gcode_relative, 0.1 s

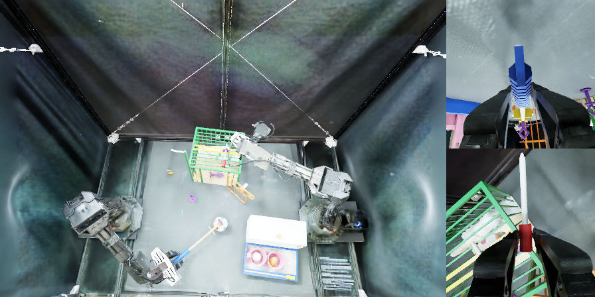R 257 -109 256, 42 -17 -89, -64 -75 -16, 14. L -166 168 64, 33 -38 -86, 76 65 0, 20. Camera -216 10 1234, 44 -1 -90, 1 -100 2

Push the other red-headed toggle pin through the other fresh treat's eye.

T1 G91 G1 X-5.3 Y13.9 Z-0.2 A0.6 B-0.3 C2.4 S0.0
T2 G91 G1 X0.0 Y0.0 Z0.0 A0.0 B0.0 C0.0 S0.0
